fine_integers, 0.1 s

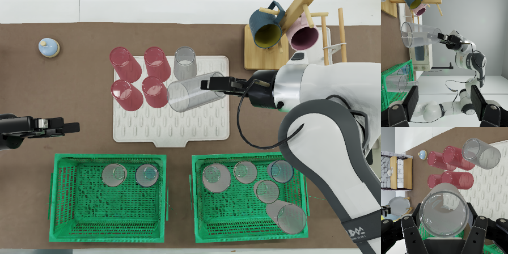R 610 -79 303, 21 72 -67, 6 -69 -72, 68. L 514 229 353, 10 -99 -1, -1 -1 100, 73. Camera 453 -16 879, 11 -2 -99, -1 -100 2
60955,-7919,30318,-23146,435,-2781,6813,51410,22886,35277,15815,734,835,7315

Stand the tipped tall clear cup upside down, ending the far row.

67454,-9533,30447,-25284,154,-3199,2865,51190,23458,34019,16021,654,641,8756
